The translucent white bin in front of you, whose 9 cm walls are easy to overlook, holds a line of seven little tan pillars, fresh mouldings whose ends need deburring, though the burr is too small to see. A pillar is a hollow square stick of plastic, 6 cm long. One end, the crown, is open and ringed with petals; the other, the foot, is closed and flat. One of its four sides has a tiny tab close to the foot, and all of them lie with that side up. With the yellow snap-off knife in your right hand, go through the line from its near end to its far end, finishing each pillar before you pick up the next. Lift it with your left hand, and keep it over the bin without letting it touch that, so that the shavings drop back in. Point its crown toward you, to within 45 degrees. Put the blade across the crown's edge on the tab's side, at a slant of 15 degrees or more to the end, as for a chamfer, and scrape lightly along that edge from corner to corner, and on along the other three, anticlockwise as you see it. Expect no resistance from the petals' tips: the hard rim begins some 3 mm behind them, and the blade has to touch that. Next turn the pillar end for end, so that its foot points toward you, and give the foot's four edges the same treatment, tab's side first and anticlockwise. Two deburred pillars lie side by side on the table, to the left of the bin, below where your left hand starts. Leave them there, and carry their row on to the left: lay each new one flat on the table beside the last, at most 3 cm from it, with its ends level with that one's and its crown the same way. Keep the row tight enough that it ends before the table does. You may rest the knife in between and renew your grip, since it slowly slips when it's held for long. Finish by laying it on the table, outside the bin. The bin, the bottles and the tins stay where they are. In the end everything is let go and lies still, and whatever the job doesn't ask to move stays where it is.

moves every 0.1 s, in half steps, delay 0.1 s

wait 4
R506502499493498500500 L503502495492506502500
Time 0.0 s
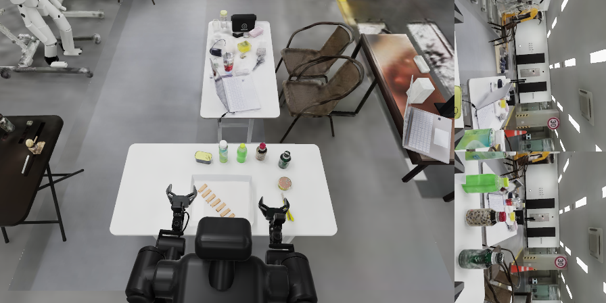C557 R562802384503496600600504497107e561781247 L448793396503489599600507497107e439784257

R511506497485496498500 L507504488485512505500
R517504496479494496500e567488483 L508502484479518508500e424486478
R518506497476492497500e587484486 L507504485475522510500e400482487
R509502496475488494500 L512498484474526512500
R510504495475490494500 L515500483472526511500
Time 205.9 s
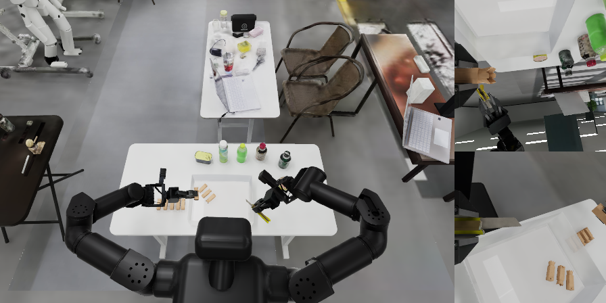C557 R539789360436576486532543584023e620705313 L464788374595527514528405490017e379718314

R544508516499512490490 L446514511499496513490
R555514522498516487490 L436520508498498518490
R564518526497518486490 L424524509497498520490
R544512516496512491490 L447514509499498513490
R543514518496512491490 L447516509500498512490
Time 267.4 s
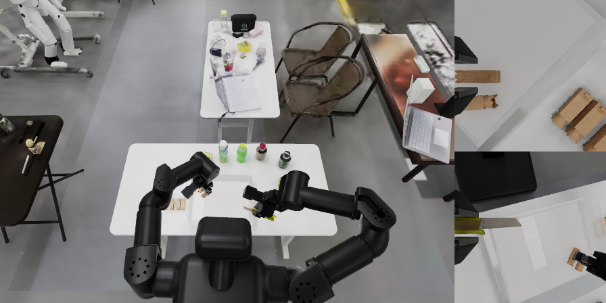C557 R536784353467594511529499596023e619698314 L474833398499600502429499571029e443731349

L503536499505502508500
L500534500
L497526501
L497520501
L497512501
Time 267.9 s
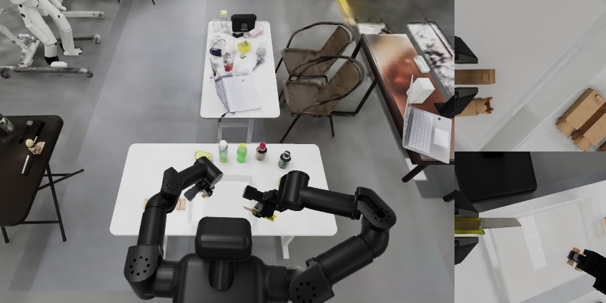C557 R536784353467594511529499596023e619698314 L475840399496600504430495571029e447735348

L498508499
L500504500500500500471
L500502500500500500471
L499500502500500500482
L499500502500500500484
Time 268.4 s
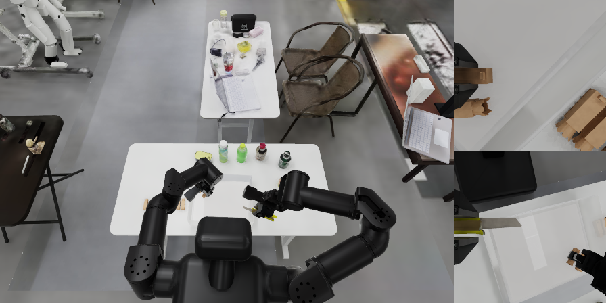C557 R536784353467594511529499596023e619698314 L475841399496600503430495571018e448735347

L499500502502500501484
L500500500502500501484
L504474493
L509450489
L514432492502496489490
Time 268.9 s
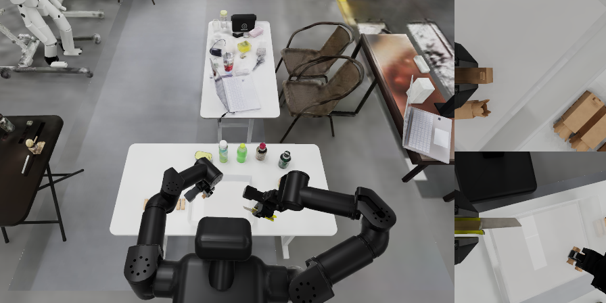C557 R536784353467594511529499596023e619698314 L475837397496600504430494571018e443734347

L522430488504494479490e408482499
L519434484505490470490e388492487
L531438477504488460490
L526444476504488460490
L524446477503486462490
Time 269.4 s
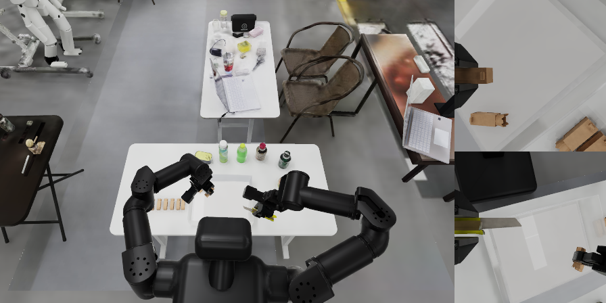C557 R536784353467594511529499596023e619698314 L481822393522597507425512564018e421730345

L525448475502488463490
L524450477502488463490
L524452477500488462490
L522454476498488461490
L522456476498490461490
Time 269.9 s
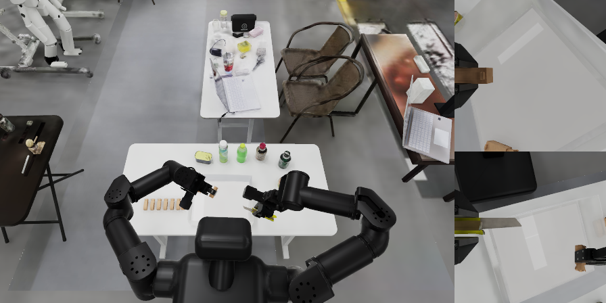C557 R536784353467594511529499596023e619698314 L488809387553584512427538556018e402732335

L522458476498490461490
L519460477495490462490
L519462477495490462490
L517462480495492462490
L517464477494492464490e472504469
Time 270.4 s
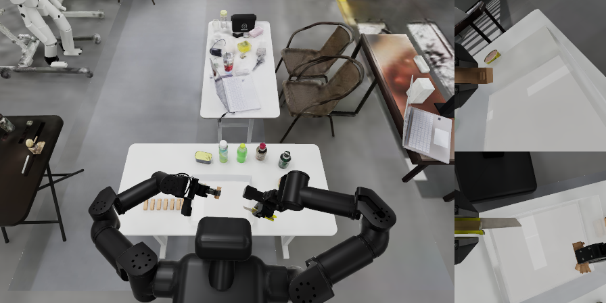C557 R536784353467594511529499596023e619698314 L494798381578560515441564549018e392735325

L514466481494492464490e477504472
L517470477493494462490
L514472478492494464490
L513472482492496464490
L510474487491496461490
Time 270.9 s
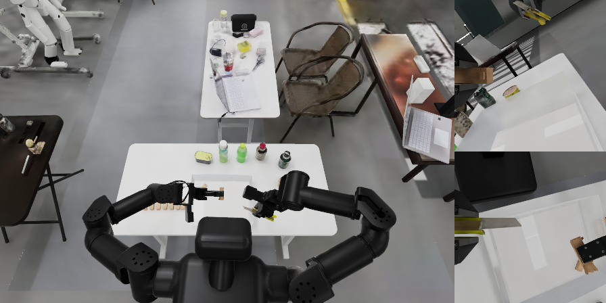C557 R536784353467594511529499596023e618698314 L499789377594531516465584542018e388738319

L508478491491496461490
R491500499 L505482492492496464490
R482502498 L507482493492498464490
R472502499 L505486496491500461490
R468504499 L506488499491500461490
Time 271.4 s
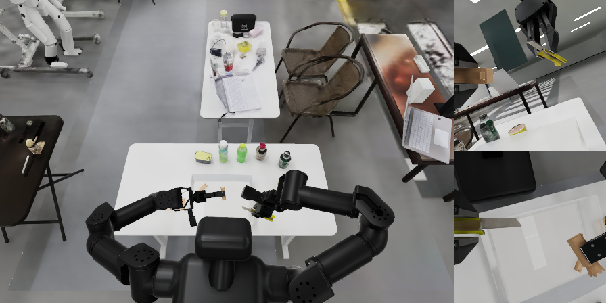C557 R534784353467594511529499596023e617698317 L500782374599497516497593536018e389744316

R466504498 L503492499491500469490
R466504498 L502490501494500475490
R467504500 L501494503452508479490
R466504502 L502500504407518482490
R466504502 L500500504396524485490
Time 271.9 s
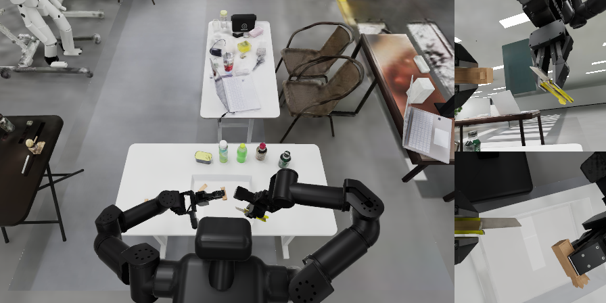C557 R526785353467594511529499596023e611698323 L501780374596479517522598497017e395749319

R466504502 L500500504397524483490e540498541
R467504503 L501504503402522484490e539500536
R477502502 L501508498442516495490
R477502502 L501510494449514494490
R485502502 L501500498453510492490
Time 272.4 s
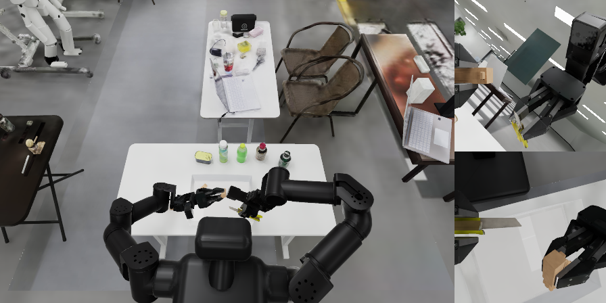C557 R520785354467594511529499596023e606697328 L500780375596479517527565429017e402749326

R479504503 L504506490448514493490
R485502505 L500502496450514493490
R478502505 L504502490444516491490
R485502502 L503502492450514490490
R481502504 L502502489440516491490
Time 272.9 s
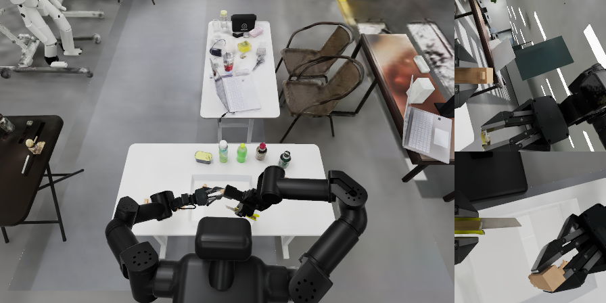C557 R516786355467594511529499596023e603697331 L500781375596479517522524405017e402748327

R486502503 L501500494450512493490
R482502506 L502494489437516487490
R486502503 L500496496451512491490
R482502506 L502492489441516489490
R482502506 L501494498422518485490
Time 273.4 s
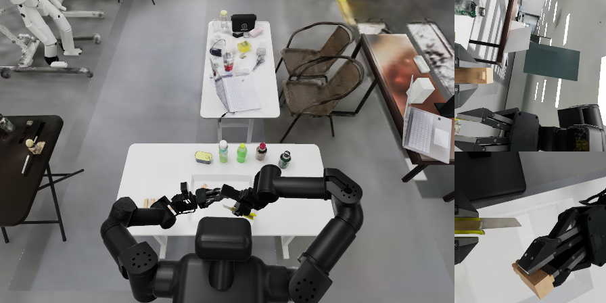C557 R513786356467594511529499596023e600697333 L500782375597481517510469406017e398743326

R485502505 L501488494440514486490
R487502506 L501486498436516486490
R487502506 L499490502412520483490
R488500504 L502484501440514486490
R488500504 L502482501438514485490
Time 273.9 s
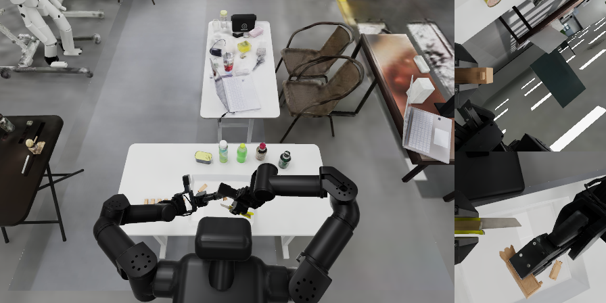C557 R510787357467594511529499596023e597697335 L501782374597480516492417444017e395738326

R487500506 L499490502409520483490
R491502504 L499486506444512488490
R496502500 L499486509489502495490
L501492503
L502494501
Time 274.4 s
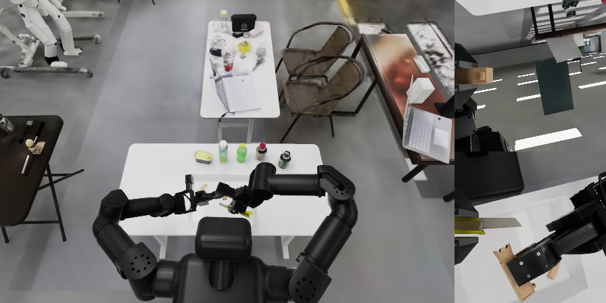C557 R509787358467594511529499596023e596698336 L501782374596480517483403482017e395735328

L502494501
L502494501
L502494501
L500496500
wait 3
R500498507
R500496514
R503494518500498500490
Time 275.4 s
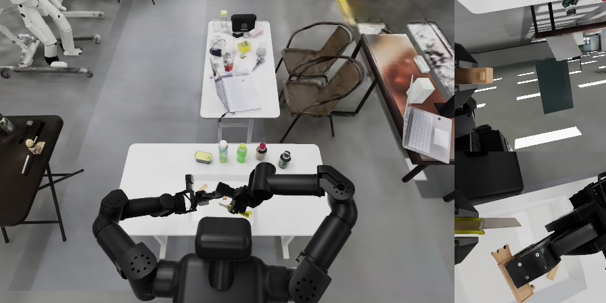C557 R509787359467594511528499596023e596698336 L501781374596479516482403482017e395735328

R503494518
R503496514
R504496512
R505496515
R504496512
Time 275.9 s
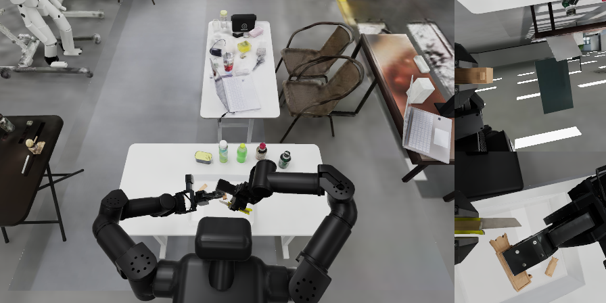C557 R509786362467594511527499596023e595697336 L501781374596479517482403482017e395735328

R503496511
R503496511
R504496509
R502498504
R502498504
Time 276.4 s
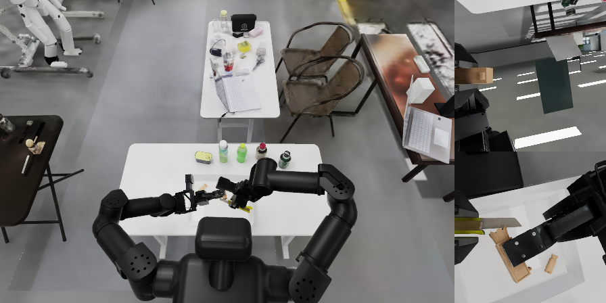C557 R510786364467594510527499596023e595697336 L501781374596479517482403482017e395735328

R502498504
R502498504
R502498504
R502498504
R502498504
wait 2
R502504504
R504508505
R504514505
R504516505
R504516505
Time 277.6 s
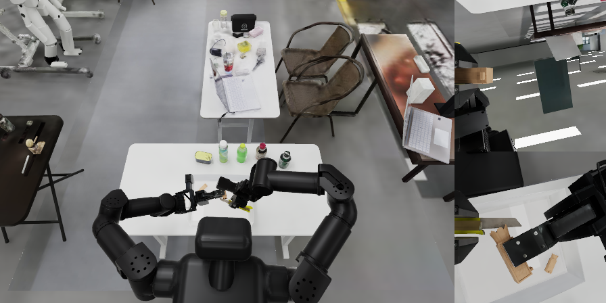C557 R510787364467594510527499596023e596698336 L501781374596479517482403482017e395735328

R504516505
R505518508505496503490
R504520509509492508490
R502520504515486514490
R501518498519482519490
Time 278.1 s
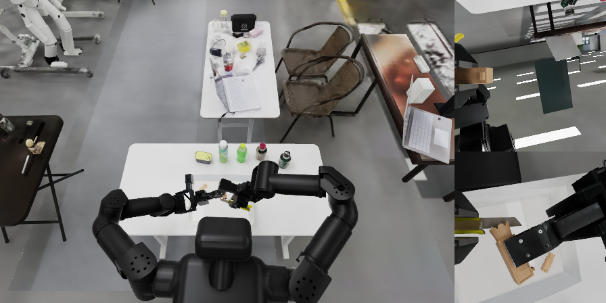C557 R510790368461590517521491597023e599701334 L501781374596479517482403482017e395735328

R497520482515478521490
R501520484517478522490
R500520488518478521490
R502520489516478519490
R500518493516478519490
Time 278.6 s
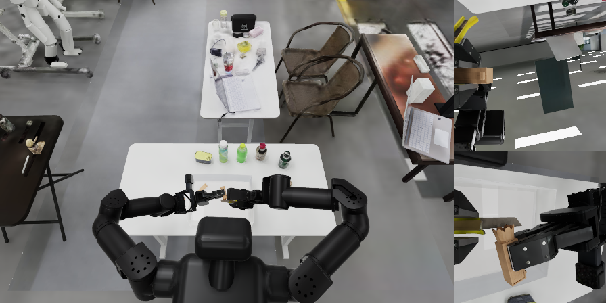C557 R509792369440577523503473596023e610708326 L501781374596479516482403482017e395735328

R501518498515478521490
R499516502515478521490
R500514504516480519490
R497512505518478521490
R496512507516478519490
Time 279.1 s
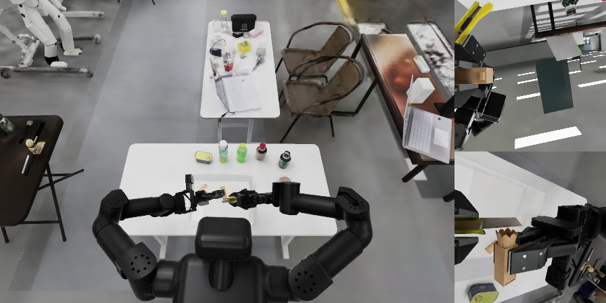C557 R508792372422558522491454588023e613715322 L501781374596479516482403482017e395735328

R499514502508488510490
R494510499505492508490
R487500502507488511490
R491502504506490509490
R492502502502496504490
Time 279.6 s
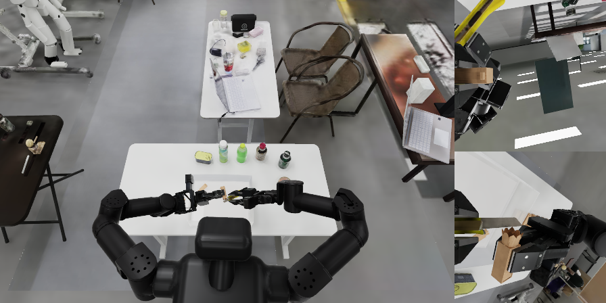C557 R507793374415549519487446583023e612720323 L501781374596479517482403482017e395735328

R491498499
R489496498
R491496499
R491496499
R491496499
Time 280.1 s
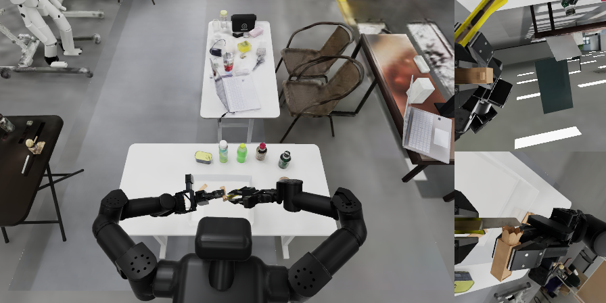C557 R506793375415549518486446583023e611720324 L501781374596479517482403482017e395735328

R492496497
R494496499
R494496499
R494496499
R494496499
R496496500
R498496499
R498498499
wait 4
R499500502
hold
hold
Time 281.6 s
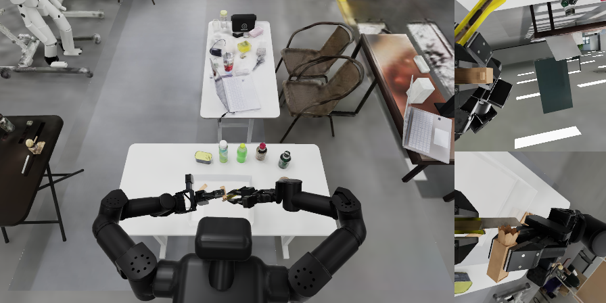C557 R505793375415549518486446583023e611720324 L501781374596479517482403482017e395735328

R502500501
R506498501
R510498504
R514498504
R517498506
R522498507
R524498508498502492490
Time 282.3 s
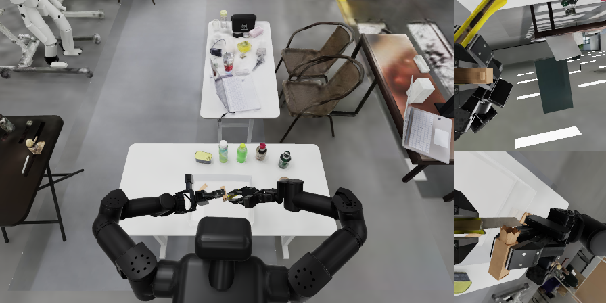C557 R507792375414548517486446583023e612719323 L501781374596479517482403482017e395735328

R525498509498502485490
R523496498497500475490
R522498490498498466490
R517494484497496463490
R515492483497496463490
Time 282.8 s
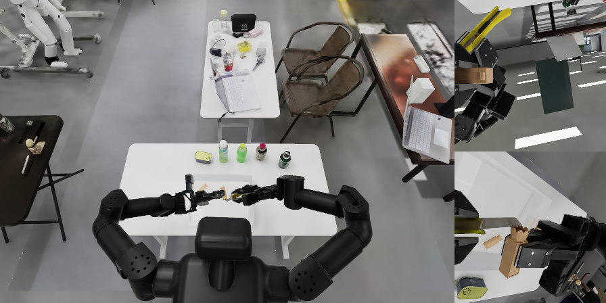C557 R512792374428567516475453585023e612712323 L501781374596479516482403482017e395735328

R511490486497496463490 L500498504
R509488489495496462490 L500498504
R506486494495496462490 L500498504
R504482498497494463490
R501484503497494467490
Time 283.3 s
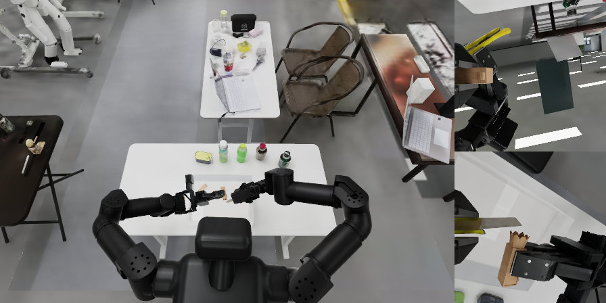C557 R515788373453588512460467586023e607701328 L501781374596479516482403482017e395735328

R497488508499496471490
R497498508499498483490
R497502505499498494490
R502506504
R502506504
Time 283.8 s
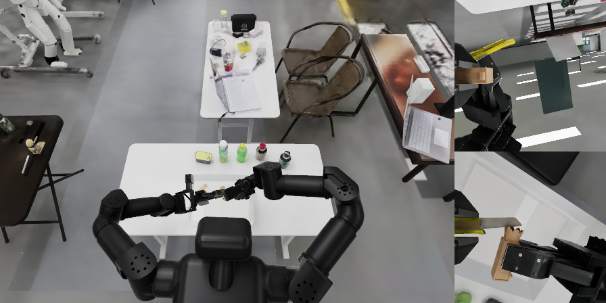C557 R513786375463592511455472585023e600695333 L501781375596479517482403482017e395735328

R503508502 L502500497
R503508502 L502500497
R503506502 L502500497
R505504503 L500500496
R506504501 L501500494
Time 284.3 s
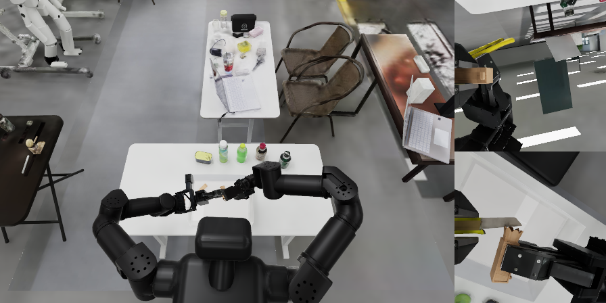C557 R513787375463593510455473585023e599695333 L500781375596479517482403481017e395735328

R506504501 L503500495
R506504501 L503500495
R504504500 L503500495
R504504500 L501500494
R504504500 L500500496
R506504501 L502500497
R506504501 L502500497
R506504501 L502500497
R503502502
R502498501
R501494498
R499488497
R497482498
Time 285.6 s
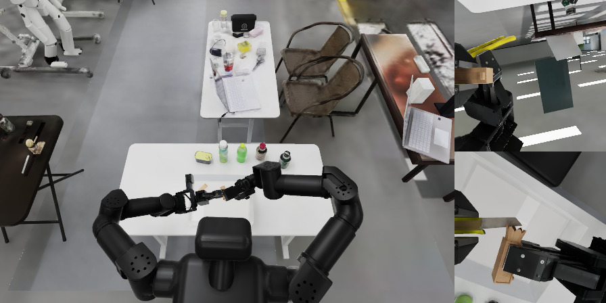C557 R514787375464593510455474585023e599695333 L501780374596478516482403482017e395735328

R494480499 L497504501
R493478500 L497504501
R494480499497502505490 L497504501
R495484497490506508490
R499494490478510512490
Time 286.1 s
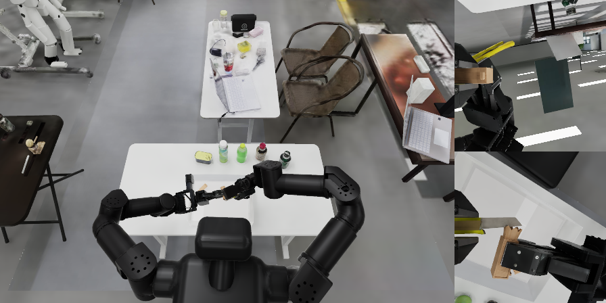C557 R513784374463592507457476587023e601695332 L501781374596479516482403482017e395735328

R504504482472514515490
R505512477469516516490
R503516473466514517490 L500498504
R499514476466514517490 L500498504
R498512477464516516490 L500498504
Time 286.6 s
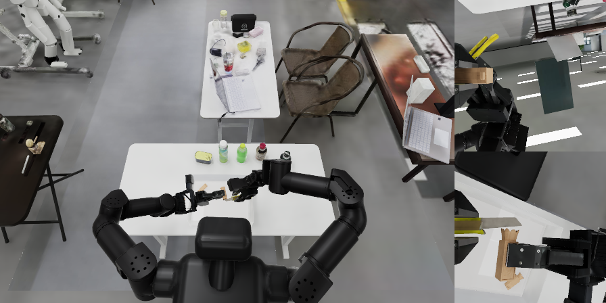C557 R514785369449586489472496596023e604701331 L501781374596479516482403482017e395735328

R493510477464514516490 L501498503
R494510480466514517490
R493510481466514517490
R492510483466514517490
R489510484466514517490
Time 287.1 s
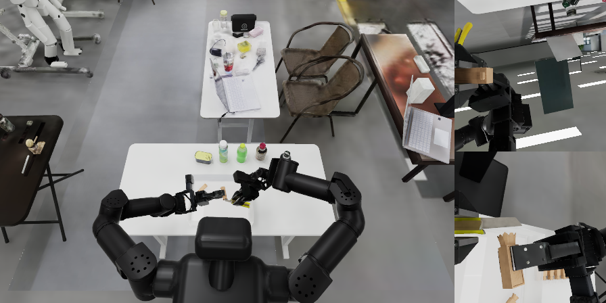C557 R512787365435571472483522596023e605708330 L501781374596479516482403482017e395735328

R489508484465514518490
R490508489472512515490
R493508493476510511490
R494504499487504506490
R494502501
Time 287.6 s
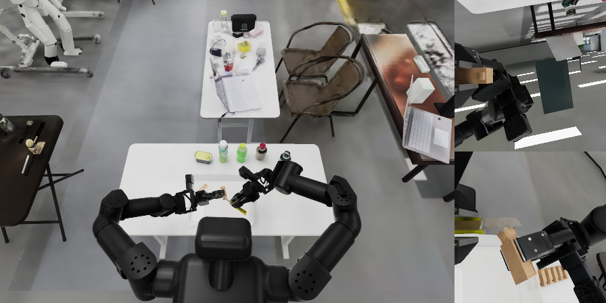C557 R511789364425557466490541590023e605714331 L501781374596479517482403482017e395735328

R494498501
R496498502
R498498503
R499498502
hold
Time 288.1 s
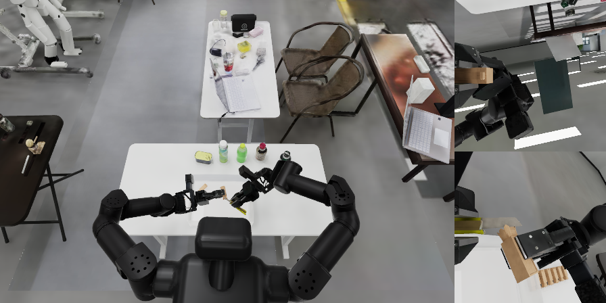C557 R510789364426557465489542590023e604715331 L501781374596479517482403482017e395735328

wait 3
R502498501
R503498499
R502498501
hold
R497500501
R493500500
R488502500
R485504498
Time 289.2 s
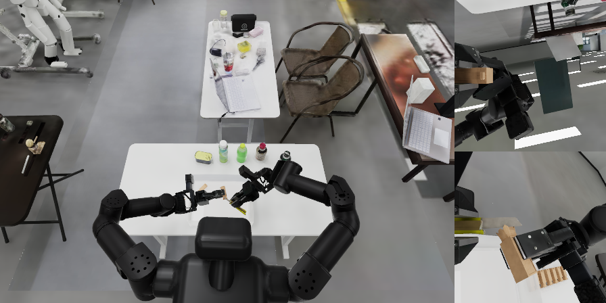C557 R510789364425556465489542590023e604715331 L501781374596479517482403482017e395735328

R485504498
R485504498
R485504498
R484504499
R490500489
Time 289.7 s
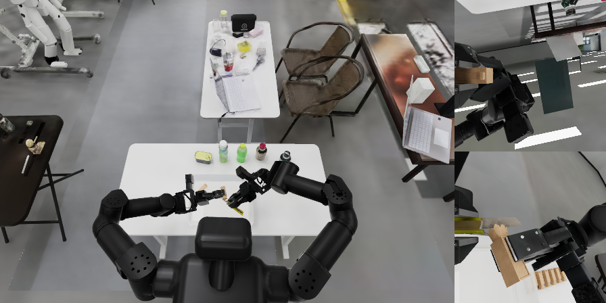C557 R506790364425556465489542590023e603715332 L501781374596479517482403482017e395735328

R494496480
R500490467 L498502503
R504488463 L497502505
R505492473 L497500505
R503500483505504492490 L498500503545490507490
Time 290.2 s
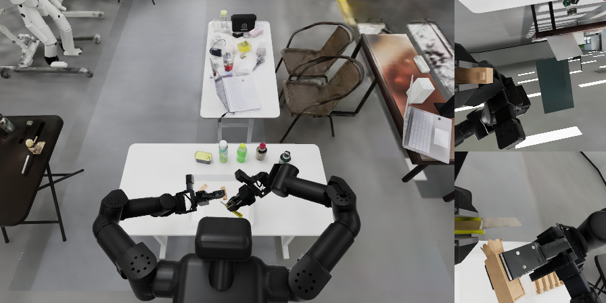C557 R506788359425557466489541591023e605713330 L501781374596479516482403482017e395736327

R502502489511508483490 L499500502588482515490
R500496486512508481490 L499498497599478515490
R501496487513508480490 L498498499599476515490
R502496485513506480490 L498502499599478515490
R501494487513506480490 L498506499598478516490
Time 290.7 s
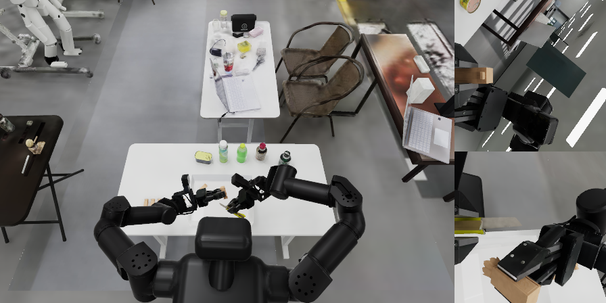C557 R507789357434572480505531595023e606708329 L501780374597479515504454411017e396742325

R500494488514508481490 L499508502598476516490
R498492487514506481490 L499506502598478516490
R501492487513506480490 L498506503587480516490
R499492490507502488490 L495500508560486509490
R498494492507502488490 L495498508567484509490
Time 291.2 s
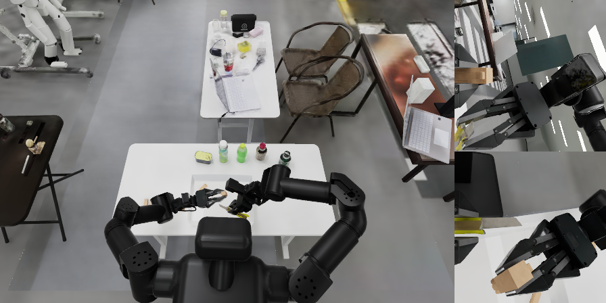C557 R508787356445583493516519597023e605703330 L501781374597480515521532408017e402748327

R502498497512506481490 L500498504577482513490
R499494494507502488490 L497494512567484509490
R499494497509502489490 L492492516574482510490
R502500497505502492490 L493492515552486507490
R496498495507502488490 L495484511564484507490
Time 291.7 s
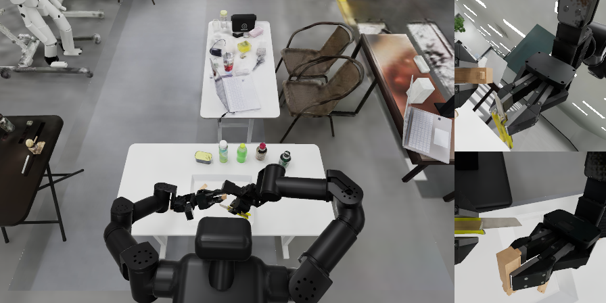C557 R509787357455589503523508597023e601699332 L501781374597480515525578443017e400749325

R502500501511508483490 L500494504590480514490
R497496501511504483490 L497486505603478512490
R499498502510502485490 L499486502603478512490
R497500501505502492490 L498488499557486507490
R498500496 L499490497513496498490
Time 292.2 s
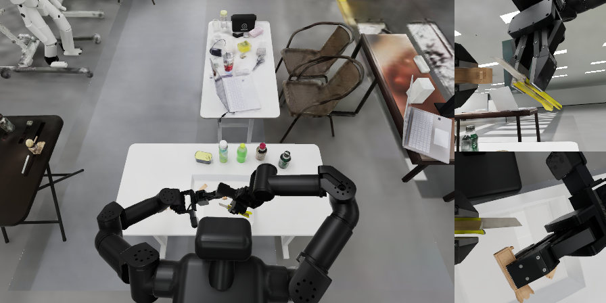C557 R509787358467593513529497596023e596696335 L501781374597480516517597518017e394747319

R500500496 L499496502
R500502496 L498498503
R500502496 L498498503
R499502494 L498496503
R500502496 L499498502
R500502496
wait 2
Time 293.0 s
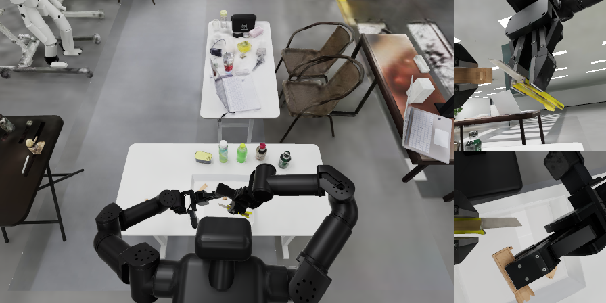C557 R509787358467593513529497596023e596696336 L501781374596479516518597518017e393747318

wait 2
R503498507
R503494514
R506494520501498498490
R504494519
R502494513
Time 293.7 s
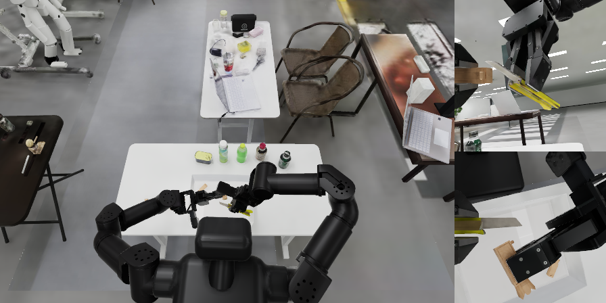C557 R510786360468594512528497596023e596695336 L501781374596479517518597519017e393747318

R502494513
R502494515
R502496513
R500496512
R500496512
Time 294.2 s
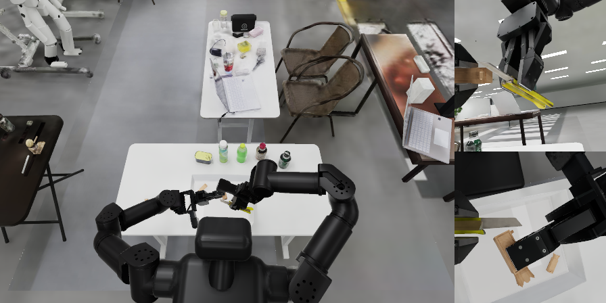C557 R510786363468594512528497596023e595695335 L501781374596479517518597519017e393747318

R501496510
R499496506
R500498504
R500498504
R500498504
R500498504
R500498504
R500498504
R500498504
R500498504
R500498504
R500504504
R501508506
R503512507
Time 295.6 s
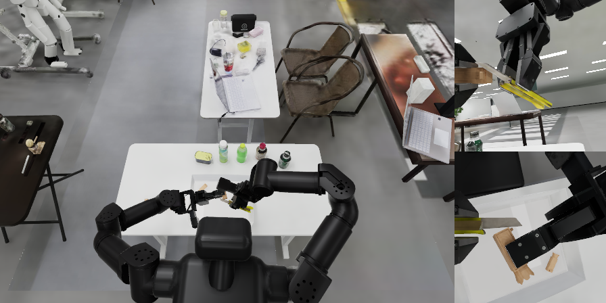C557 R510786364467594512527497596023e595695336 L500780375596479517518597519017e393747318

R504514505
R507516504
R507518504
R506520506505496503490
R506522509508492505490
